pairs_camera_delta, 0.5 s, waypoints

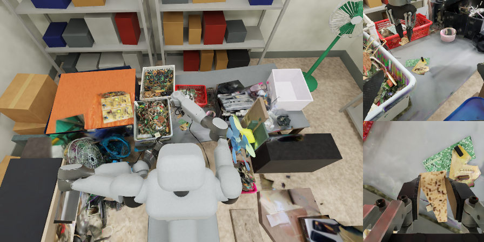R -2 -54 1521, 6 37 93, 53 77 -34, 31. L -90 127 1289, 50 -51 70, 85 45 -27, 99. Camera 1408, -1 -51 -86

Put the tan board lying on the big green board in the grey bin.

R: position x=-120 y=+38 z=-63 rotation rx=+8.7 ry=-14.6 rz=-11.9 grip=-31 | L: position x=+0 y=-1 z=+0 rotation rx=+0.4 ry=+0.1 rz=-0.1 grip=+1
